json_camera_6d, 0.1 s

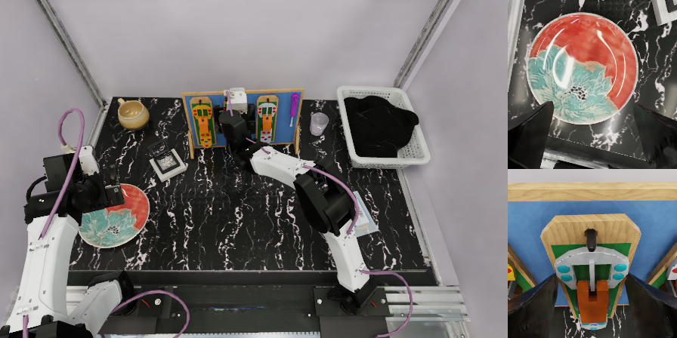R -60 -169 953, -7 -72 69, 100 -6 4, 68. L -406 80 791, -20 -10 98, 96 -22 17, 84. Camera 889, 2 -54 -84
{"right": {"position": [-0.060, -0.169, 0.953], "rotation": [-0.013, -0.687, -0.727, 0.997, -0.063, 0.041], "gripper": 0.068}, "left": {"position": [-0.406, 0.080, 0.791], "rotation": [-0.194, -0.972, -0.135, 0.961, -0.216, 0.174], "gripper": 0.084}}

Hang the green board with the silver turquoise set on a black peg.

{"right": {"position": [-0.059, -0.168, 0.954], "rotation": [-0.008, -0.683, -0.730, 0.997, -0.060, 0.045], "gripper": 0.084}, "left": {"position": [-0.406, 0.080, 0.791], "rotation": [-0.194, -0.972, -0.135, 0.961, -0.216, 0.175], "gripper": 0.084}}
